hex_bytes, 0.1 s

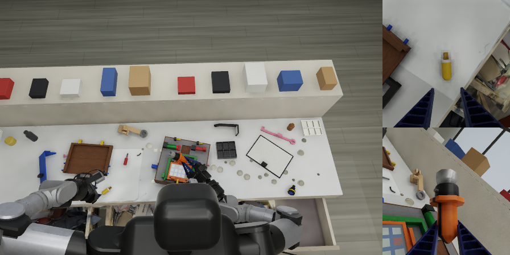R -26 1185 382, -69 -1 72, 55 -66 52, 26. L -436 1270 252, 24 95 19, 61 0 -79, 39. Camera 1341, 1 91 42, 100 -1 0

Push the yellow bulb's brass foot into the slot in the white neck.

800800800800800800FFF7FD7F78107FF8007F79FD
